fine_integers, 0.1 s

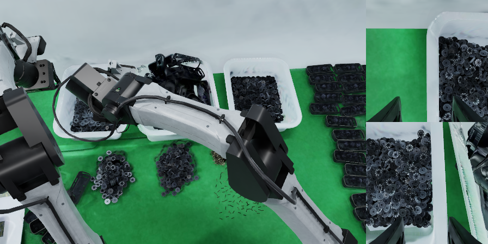R 380 210 108, 58 14 -80, -5 -98 -20, 41. L 459 390 120, 44 -15 -89, -3 -99 15, 47. Camera -74 84 751, 53 -4 -85, -8 -100 0
37964,20976,10787,-28177,1672,-9007,4085,45923,38979,12032,29104,101,6740,4741

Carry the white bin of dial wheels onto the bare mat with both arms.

41113,20972,7150,-28401,1372,-8788,4030,46738,37419,6104,29024,137,5665,4624
